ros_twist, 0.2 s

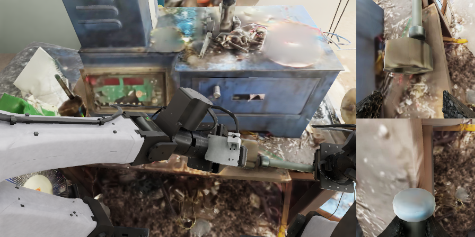R 203 -311 18, 41 -2 -91, -91 12 -41, 19. L 201 -70 92, 29 -68 -68, -86 13 -49, 59. Camera -97 -4 564, 64 9 -76, 8 -100 -5

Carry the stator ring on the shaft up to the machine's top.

right_twist: {linear: {x: -0.003, y: 0.001, z: -0.004}, angular: {x: -0.01, y: 0.01, z: -0.01}}
right_gripper: {position: 0.000}
left_twist: {linear: {x: 0.001, y: 0.000, z: -0.002}, angular: {x: 0.00, y: 0.00, z: 0.00}}
left_gripper: {position: 0.058}
